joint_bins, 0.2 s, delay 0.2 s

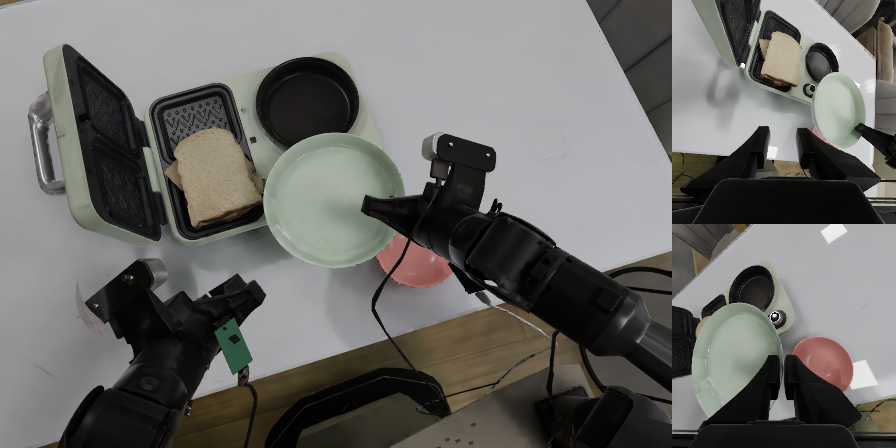R joints 31 82 -63 -17 43 70, 330 -129 183, 55 12 -83, -37 -85 -37, 4. L joints -38 73 -61 6 47 -55, 279 113 219, 51 -25 -82, 18 -90 39, 30. Camera 175 12 763, 26 -8 -96, -29 -96 1

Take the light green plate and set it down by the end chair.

115 134 124 126 127 131 0 128 128 128 128 128 128 90
